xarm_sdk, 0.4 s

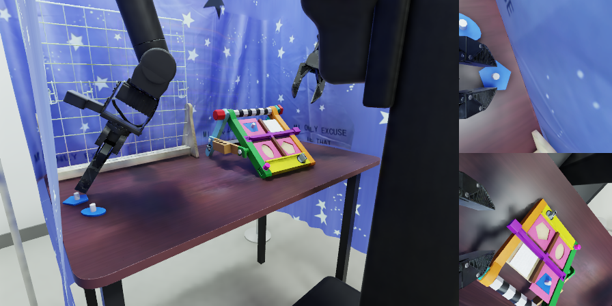R 263 -198 216, 0 42 -91, 71 64 30, 60. L 344 516 40, 20 54 -82, 94 -34 0, 32. Camera -332 594 281, 76 -59 -27, -61 -79 -1
right.set_servo_cartesian([262.6, -197.6, 215.7, 161.6, -17.4, 137.7])
right.set_gripper_position(472)
left.set_servo_cartesian([343.9, 516.0, 40.0, 179.9, -35.0, 70.0])
left.set_gripper_position(254)

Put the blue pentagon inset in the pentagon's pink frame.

right.set_servo_cartesian([262.8, -197.7, 215.8, 161.6, -17.4, 137.7])
right.set_gripper_position(478)
left.set_servo_cartesian([346.5, 527.9, 24.4, 180.0, -35.0, 70.0])
left.set_gripper_position(259)
